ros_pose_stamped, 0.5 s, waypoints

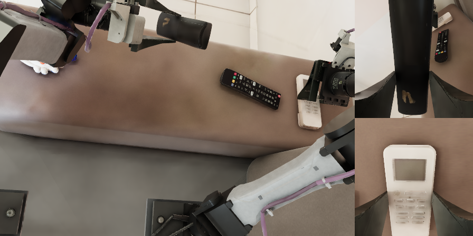R 333 -535 188, 39 1 -92, -1 -100 -2, 59. L 348 -105 353, -8 -99 8, -82 2 -58, 45. Camera 11 15 868, 29 -25 -92, 5 -96 27
right_pose: {position: {x: 0.3326, y: -0.5347, z: 0.1884}, orientation: {x: -0.980, y: 0.007, z: -0.200, w: 0.007}}
right_gripper: {position: 0.0587}
left_pose: {position: {x: 0.3484, y: -0.1050, z: 0.3534}, orientation: {x: 0.286, y: -0.615, z: 0.639, w: 0.364}}
left_gripper: {position: 0.0452}

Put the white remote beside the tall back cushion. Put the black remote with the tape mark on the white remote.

right_pose: {position: {x: 0.3323, y: -0.5347, z: 0.1911}, orientation: {x: -0.980, y: 0.007, z: -0.200, w: 0.007}}
right_gripper: {position: 0.0862}
left_pose: {position: {x: 0.3480, y: -0.1053, z: 0.3535}, orientation: {x: 0.286, y: -0.615, z: 0.639, w: 0.364}}
left_gripper: {position: 0.0000}
